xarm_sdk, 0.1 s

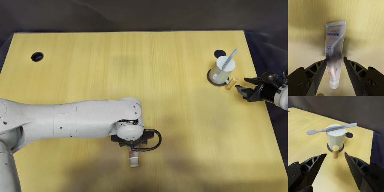R 512 -396 94, 66 40 -64, 52 -86 0, 59. L 291 43 18, -6 -1 -100, 7 -100 0, 47. Camera 107 7 818, 44 -1 -90, -2 -100 0
right.set_servo_cartesian([512.4, -396.4, 94.5, 179.9, -49.9, 31.3])
right.set_gripper_position(608)
left.set_servo_cartesian([291.5, 43.1, 17.9, 179.8, 3.5, 4.2])
left.set_gripper_position(487)

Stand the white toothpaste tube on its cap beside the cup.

right.set_servo_cartesian([512.6, -396.4, 94.5, 179.8, -49.9, 31.4])
right.set_gripper_position(623)
left.set_gripper_position(293)
